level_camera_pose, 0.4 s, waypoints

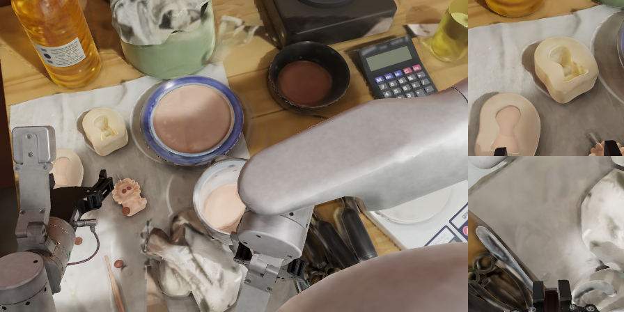R 46 699 166, 1 100 -1, -95 2 30, 10. L -232 714 304, -6 61 79, 100 -1 8, 71. Camera 810, 0 90 43, 100 0 0
R511675292501600499405502530010 L442678326494561579600499508071

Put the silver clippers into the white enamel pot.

R503667311501600500405501531000
